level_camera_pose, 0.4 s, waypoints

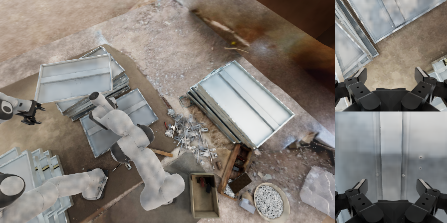R -486 1052 395, 0 100 0, 53 0 -85, 85. L -864 806 280, -1 100 0, 5 0 -100, 85. Camera 1171, 0 93 36, 100 0 0
R379763349500600500553500415085 L284702320499600500505500400085

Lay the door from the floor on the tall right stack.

R378786349503600496553495415085 L284702320499600500506500400085
